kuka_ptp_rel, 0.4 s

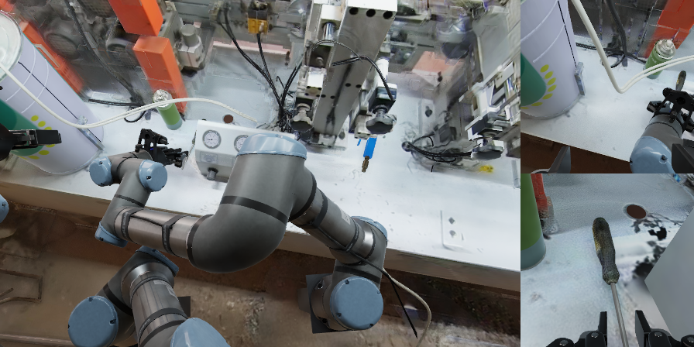R joints -21 -129 -86 -75 51 104, 506 157 49, 49 -48 -73, -53 -83 19, 28. L joints -43 -53 -111 -86 69 41, 373 368 420, 47 -2 -88, 2 -100 4, 88. Camera 39 -81 994, 37 -2 -93, -7 -100 0

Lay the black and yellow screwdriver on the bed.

R: PTP_REL {A1 -1.05, A2 -0.97, A3 -1.07, A4 2.86, A5 -0.34, A6 -1.29}
R: GRIP(27.9)
